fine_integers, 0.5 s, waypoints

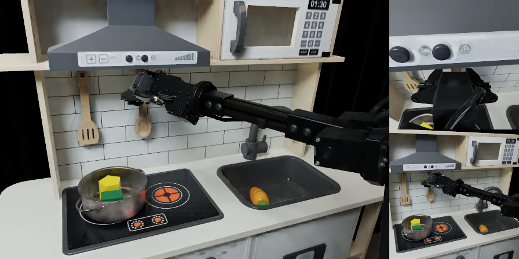R 457 114 188, 92 -14 -36, -16 -99 -2, 40. Camera -91 295 356, 82 -44 -37, -46 -89 4
45736,11421,18780,25162,-2181,17382,4001

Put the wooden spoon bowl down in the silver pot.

49433,10620,17228,25281,-2077,17276,3482
